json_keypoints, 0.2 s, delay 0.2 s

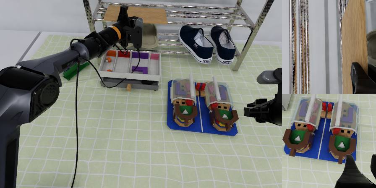R 270 -278 202, 65 5 -76, 8 -100 0, 25. L 631 63 229, 89 -45 -9, -9 3 -100, 6. Camera -20 18 579, 64 1 -77, 5 -100 2
{"right": {"points": [192.2, -283.7, 293.6, 268.0, -255.1, 202.3, 271.8, -300.2, 202.4]}, "left": {"points": [524.0, 117.1, 240.2, 629.6, 63.7, 216.3, 631.9, 62.9, 242.2]}}

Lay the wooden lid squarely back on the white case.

{"right": {"points": [192.1, -283.7, 293.5, 267.9, -254.8, 202.1, 271.7, -300.5, 202.3]}, "left": {"points": [510.5, 114.8, 254.0, 615.6, 60.7, 230.8, 617.7, 59.8, 250.7]}}
